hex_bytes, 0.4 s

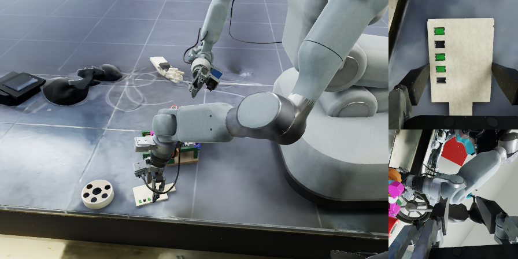R 8 611 909, -10 -7 -99, 50 -87 1, 40. L -150 865 669, -25 96 -8, -31 0 95, 79. Camera 873, 0 65 76, 100 0 0

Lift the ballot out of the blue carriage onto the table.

8008008008008008009AF7FD7FC8008098067FE187
